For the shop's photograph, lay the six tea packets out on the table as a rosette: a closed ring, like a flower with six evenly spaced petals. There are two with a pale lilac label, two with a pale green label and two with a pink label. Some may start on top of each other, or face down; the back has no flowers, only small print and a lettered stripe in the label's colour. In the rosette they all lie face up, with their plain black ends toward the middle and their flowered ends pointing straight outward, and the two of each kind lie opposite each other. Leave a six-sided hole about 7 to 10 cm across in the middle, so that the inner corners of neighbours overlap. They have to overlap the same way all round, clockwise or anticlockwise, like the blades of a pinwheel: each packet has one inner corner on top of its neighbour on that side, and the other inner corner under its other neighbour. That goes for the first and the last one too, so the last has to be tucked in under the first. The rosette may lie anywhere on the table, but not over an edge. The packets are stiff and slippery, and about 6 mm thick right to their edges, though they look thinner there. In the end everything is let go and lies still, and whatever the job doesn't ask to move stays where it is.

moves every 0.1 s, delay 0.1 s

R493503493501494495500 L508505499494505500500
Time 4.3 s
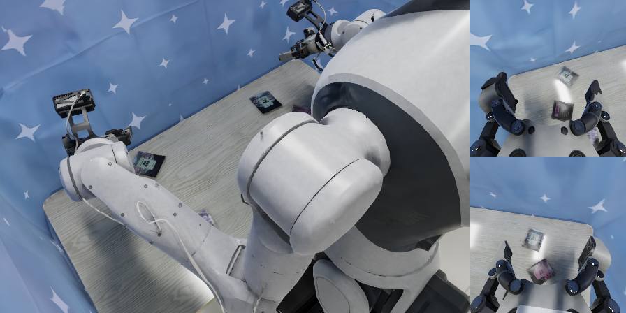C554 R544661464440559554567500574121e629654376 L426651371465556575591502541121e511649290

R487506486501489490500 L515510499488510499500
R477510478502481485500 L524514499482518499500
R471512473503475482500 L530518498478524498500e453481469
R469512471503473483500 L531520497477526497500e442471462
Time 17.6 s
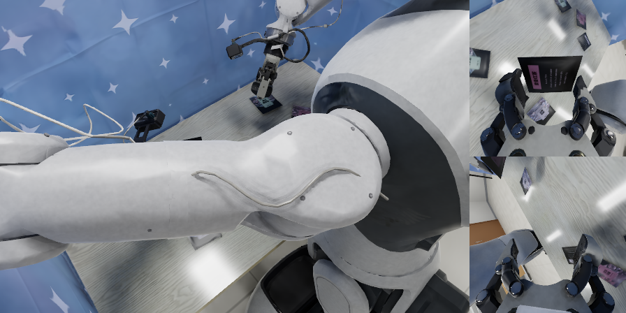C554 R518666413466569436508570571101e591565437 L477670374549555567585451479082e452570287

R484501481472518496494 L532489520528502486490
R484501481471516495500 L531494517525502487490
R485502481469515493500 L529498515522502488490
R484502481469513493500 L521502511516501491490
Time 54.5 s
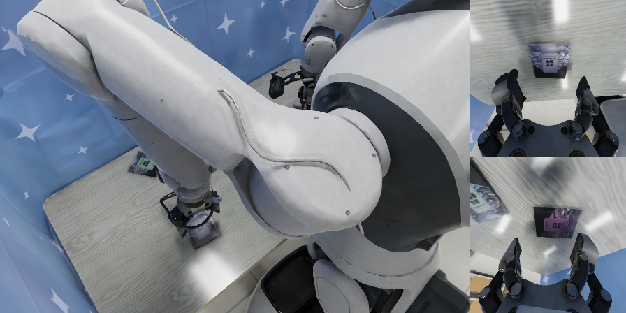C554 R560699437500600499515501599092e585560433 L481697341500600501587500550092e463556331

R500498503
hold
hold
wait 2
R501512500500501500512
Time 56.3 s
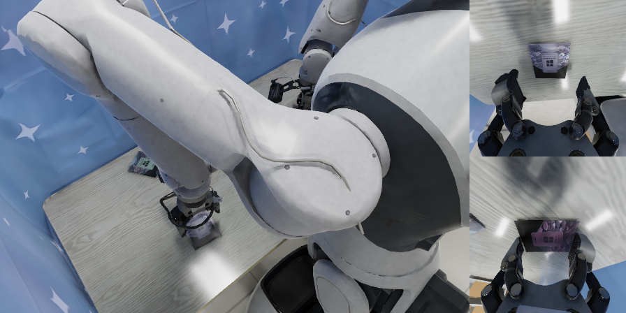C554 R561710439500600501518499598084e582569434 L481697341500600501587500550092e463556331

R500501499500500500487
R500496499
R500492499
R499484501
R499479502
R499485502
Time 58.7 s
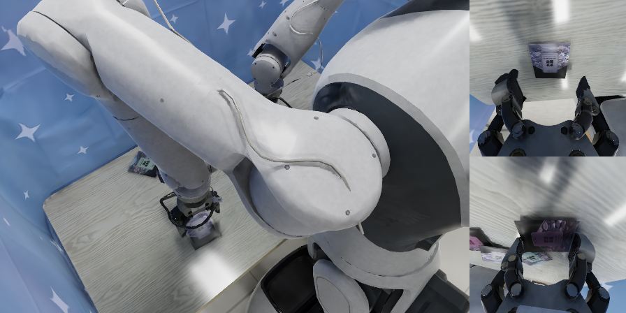C554 R528708422501600493536507593086e568577426 L481697341500600501587500550092e463556331

R500502501500500500516
hold
hold
hold
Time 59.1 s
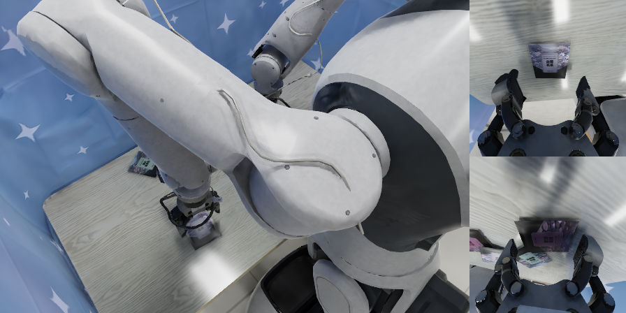C554 R528709422500600493536507593104e568577426 L481697341500600501587500550092e463557331

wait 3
R500496500 L500511500
R500492500 L501523500
R500483500 L501525500
R499477500 L501522500
R510474514502500501494 L500517501
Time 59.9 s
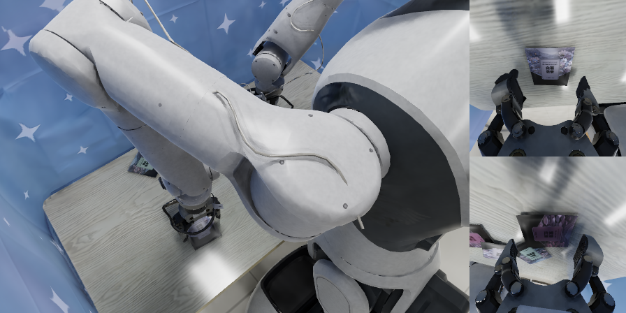C554 R529705422501600492536507593104e570574426 L481704340500600500586500550092e462563333

R522474528504500501494 L500512501
R535477542505501501490 L500507502
R540479547505501501493 L500505502
R534487537504501500500 L500503502500501500468
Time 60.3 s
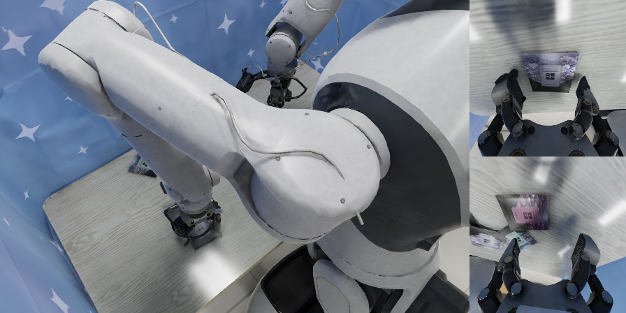C554 R539696433500600497535503594095e576564429 L481709340500600500586500550092e462568334

R522493525 L500501502500501500468
R510497511 L500500502500501500480
R503498505 L500500502500500500488
L499500502501500500488
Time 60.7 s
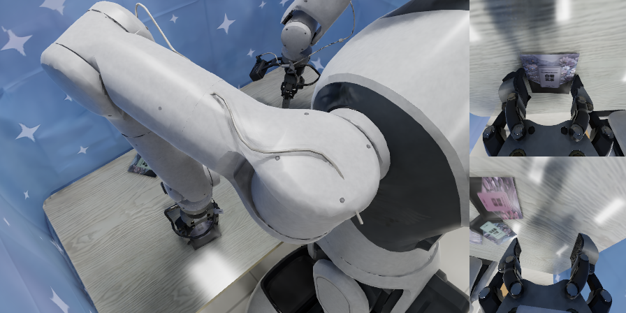C554 R547693442501600500536500593093e582560432 L481709340500600500587500550074e462569335

L500500501500500500488
L499495500
L499491500
L500484500
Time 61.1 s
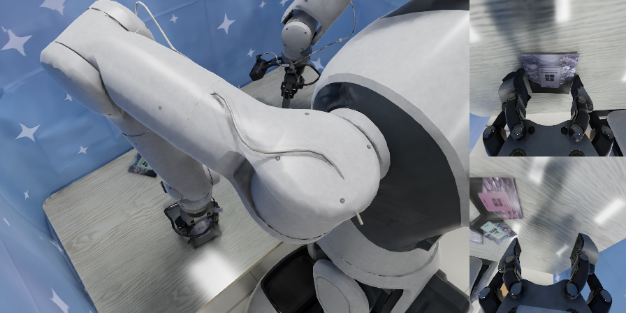C554 R547693442500600500536500593093e582560432 L481708341500600500587500550074e462567334

L500479499
L499486499
L499495499
hold
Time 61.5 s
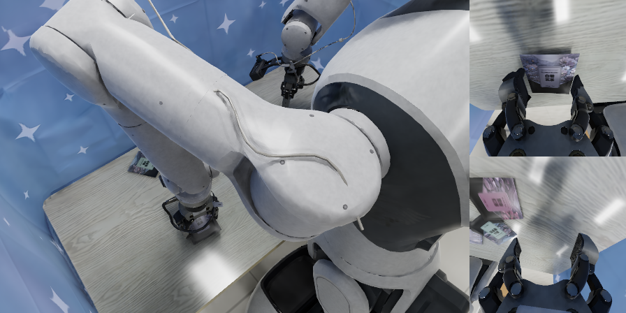C554 R547693442500600500536500593093e582560432 L481703341500600500587500549074e463562333

hold
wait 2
L504489512
L508477525500499499490
L514478547501498499490
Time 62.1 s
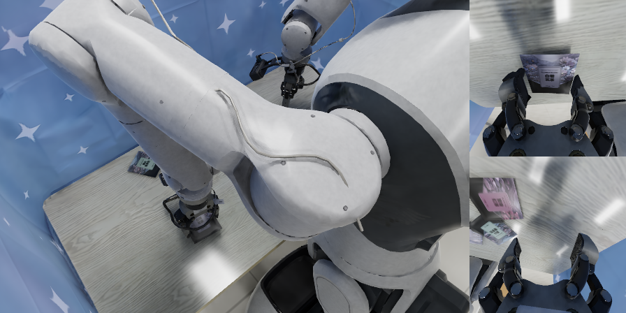C554 R547693442500600500536500593093e582560432 L482700343500600499586500551074e463560334

L516484557501497499490
L519490563501498498490
L518492563501498499490
L519496562501498499490
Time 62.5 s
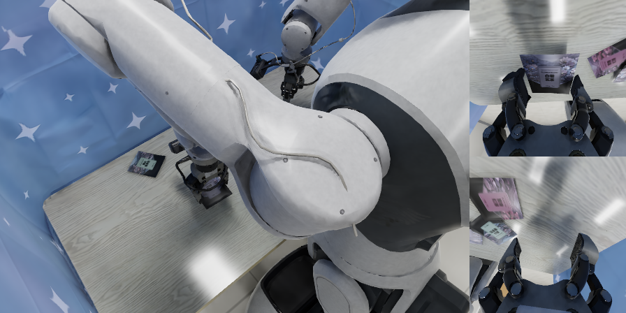C554 R547693442500600500536500593093e582560432 L488693364502600499584499555074e469557340

L520498561501498498490
L520501561500497498490
L520504561500497499490
L521507561500497499490
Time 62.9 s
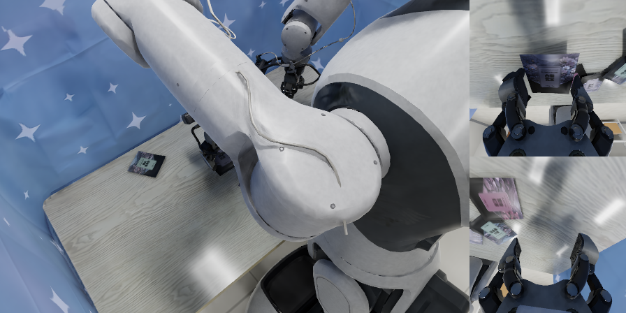C554 R547693442500600500536500593093e582560432 L496693388504600498581498558074e477563350

L521509560500497498490
L519516555
L517522550501498499490
L513523535
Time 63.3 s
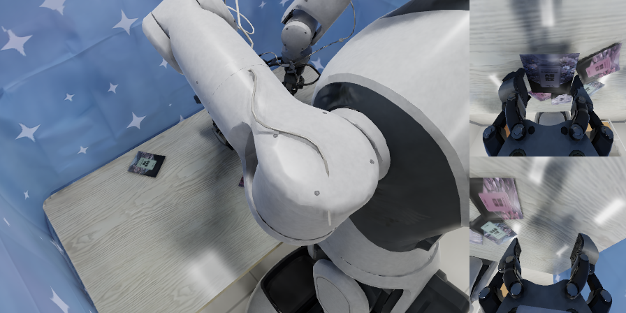C554 R547693442500600500536500593093e582560432 L503697411506600498579496561074e488575360

L508522523500498500490e516539505
L504518510e507530500
L505515504
L503511500
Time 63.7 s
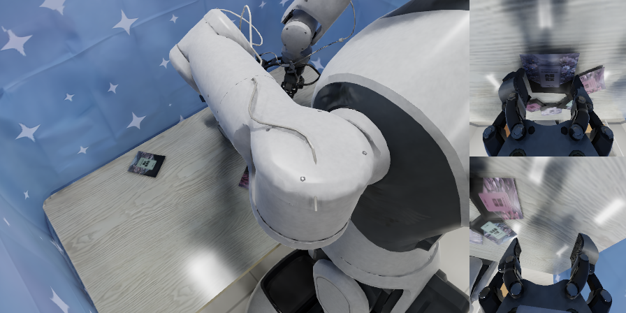C554 R547693442500600500536500593093e582560432 L506705419506600498578497563073e494588362

L502508500
L501505500500501499520
L502503501500501499520
L501502501500500500514
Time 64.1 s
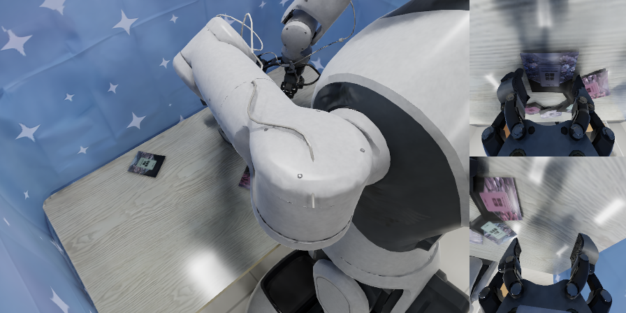C554 R547693442500600500536500593093e582560432 L506707419507600498578496563084e495591362

Le497504498
Le496504498
hold
hold
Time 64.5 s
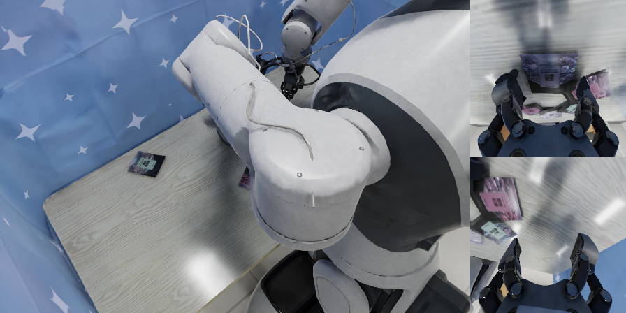C554 R547693442500600500536500593093e582560432 L506708419507600498578496563092e494592362

hold
hold
L501496500
L500492500
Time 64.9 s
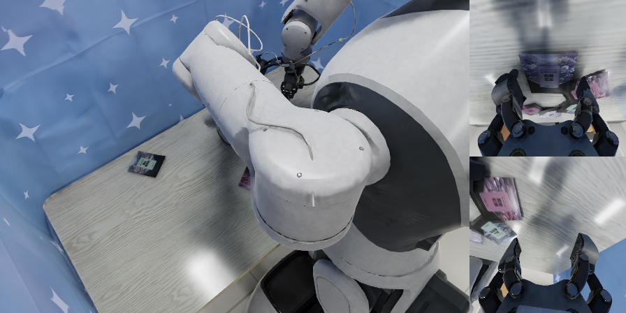C554 R547693442500600500536500593092e582560432 L506708419507600498578496563092e494592362

L499484501
L498478501
L485476496502505500500
L473476491504510500500
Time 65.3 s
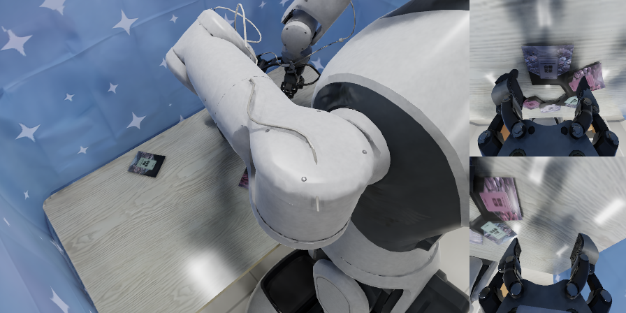C554 R547693442500600500536500593092e582560432 L506701419508600498579495562092e491586361

L453481483505516502506
L443485478506520502506e464474476
L437490474506521502507e464479472
L440493474507521501500
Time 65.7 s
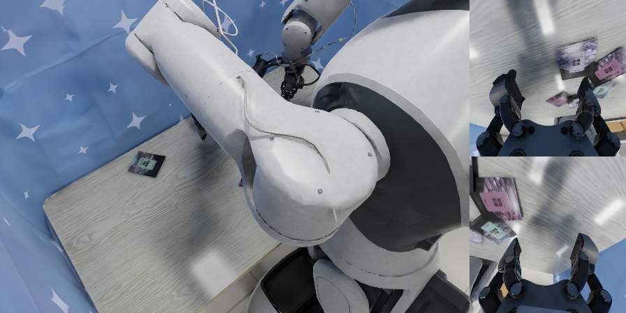C554 R547693442500600500536500593092e582560432 L488695412507600504592492539098e479575354

L439497474507521503505
L438499474506520504500
L439503475506520504500
L439506475507520504500
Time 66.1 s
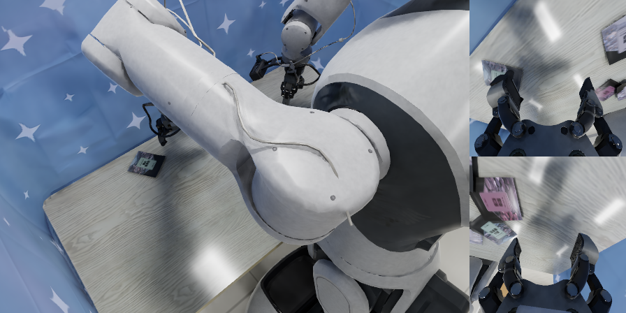C554 R547693442500600500536500593092e582560432 L464694403507599513600492506103e469571345

L443508477506518504500
L449510477504516504500
L463507484503512503500
L474503489502507502500
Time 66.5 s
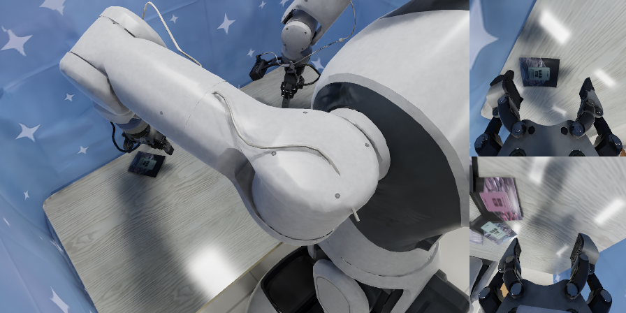C554 R547693442500600500536500593092e582560432 L443697394506598519598498479103e464573338

L488500496502503501500
L495500498
hold
hold
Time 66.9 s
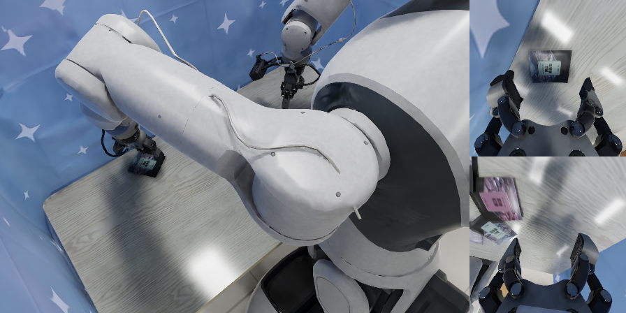C554 R547693442500600500536500593092e582560432 L438697392506598520597499474103e463575337

hold
L501511499
L501523500
L502527499
L502523500
